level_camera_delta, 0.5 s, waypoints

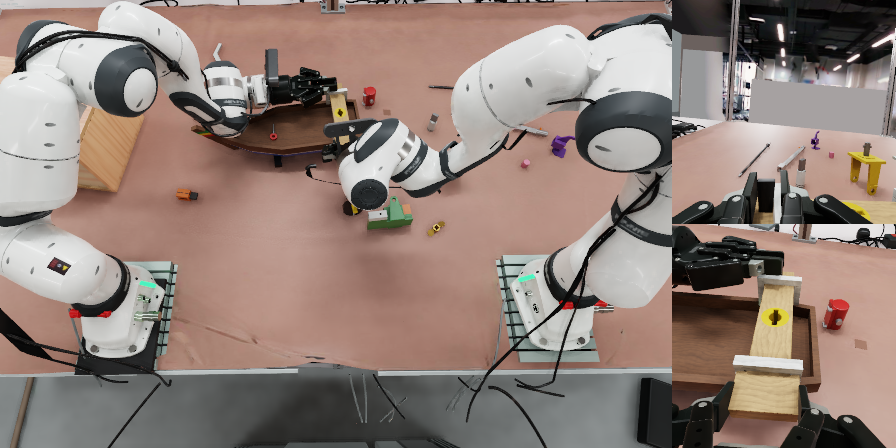R 25 913 597, -10 64 76, 99 -2 15, 57. L -11 887 766, 99 -4 9, 9 -12 -99, 23. Camera 1027, 0 93 37, 100 0 0

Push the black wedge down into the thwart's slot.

R500500501500500500461 L499500501500499501505
